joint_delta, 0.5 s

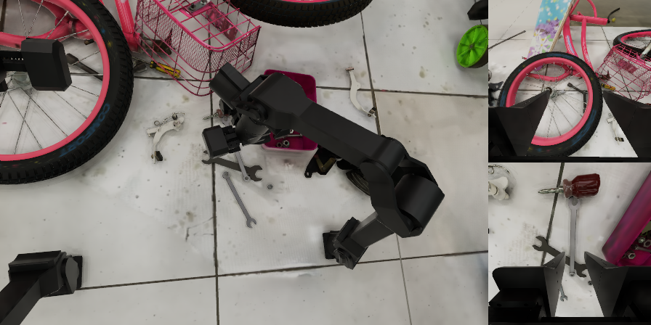R joints 43 110 83 -63 0 27, 260 -71 62, 0 0 -100, 27 -96 0, 30. L joints 0 69 73 -45 1 0, 346 307 272, 75 -1 -67, -1 -100 1, 86. Camera 74 75 702, 20 -22 -95, -8 -97 21

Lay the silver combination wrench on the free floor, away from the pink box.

R504513452563498507501
